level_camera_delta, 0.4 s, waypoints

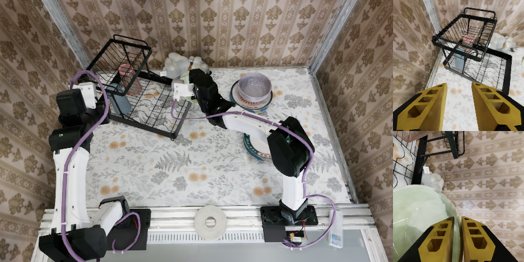R -33 676 639, -30 16 94, 5 -98 18, 10. L -353 647 467, -14 59 80, 99 1 16, 40. Camera 948, -3 87 50, 100 3 0

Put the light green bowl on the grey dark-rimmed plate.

R632536456461530545490 L588552497484522501501
